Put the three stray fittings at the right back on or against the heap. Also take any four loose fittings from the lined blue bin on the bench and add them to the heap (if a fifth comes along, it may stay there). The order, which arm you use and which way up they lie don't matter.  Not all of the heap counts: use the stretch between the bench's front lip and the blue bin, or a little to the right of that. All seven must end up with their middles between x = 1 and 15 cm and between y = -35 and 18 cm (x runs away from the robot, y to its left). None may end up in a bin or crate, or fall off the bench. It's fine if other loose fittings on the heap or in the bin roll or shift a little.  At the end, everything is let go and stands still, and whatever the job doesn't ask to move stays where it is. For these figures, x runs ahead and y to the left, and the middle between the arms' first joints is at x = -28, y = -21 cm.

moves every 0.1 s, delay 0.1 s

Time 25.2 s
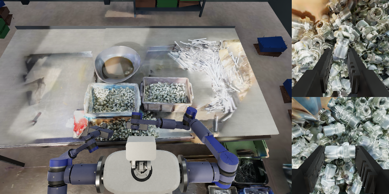C558 R483814383506591540599500486033e563764366 L424814376520585549595495470018e349806308

R500501500500500500509 L500500500500500500508
hold
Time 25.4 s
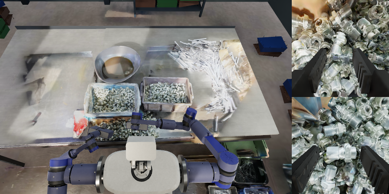C558 R483814383506591540599500486044e563765366 L424815376520585549595495470029e350806307

hold
hold
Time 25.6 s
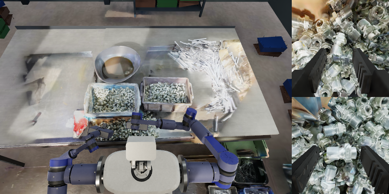C558 R483814383506591540599500486044e563766366 L424815376520585549595495470029e350806307

hold
R500496499 L499493498
R500491499 L499485497
R503484497 L500468502502498500500
